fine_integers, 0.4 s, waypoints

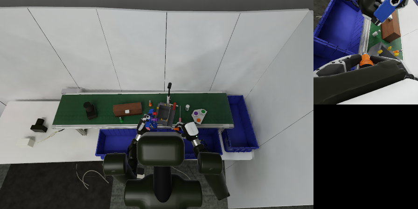R 289 -100 169, 30 77 -56, 80 11 58, 15, tips -4 128 169, -7 163 174, -15 118 112, -34 121 109, -54 124 107. L 330 104 246, -4 -25 97, 97 -23 -2, 22, tips 5 130 167, 8 173 170, 20 125 109, 38 127 108, 58 129 106. Camera -161 9 1270, 51 2 -86, -1 -100 -2
28875,-10020,16893,-14388,-21869,-13595,1501,-443,12830,16877,-719,16272,17392,-1490,11836,11152,-3417,12082,10908,-5397,12369,10739,33001,10395,24645,2216,1999,-17958,2191,547,13006,16653,761,17313,17005,1953,12490,10857,3818,12662,10836,5774,12912,10568

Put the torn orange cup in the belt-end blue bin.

28002,-14097,13100,-15741,-22365,-12246,0,-448,12809,16888,-717,16254,17386,-1490,11836,11152,-3417,12082,10908,-5395,12369,10731,33001,10395,24645,2216,1999,-17958,0,546,12954,16677,756,17260,16989,1953,12490,10857,3818,12662,10836,5774,12912,10568
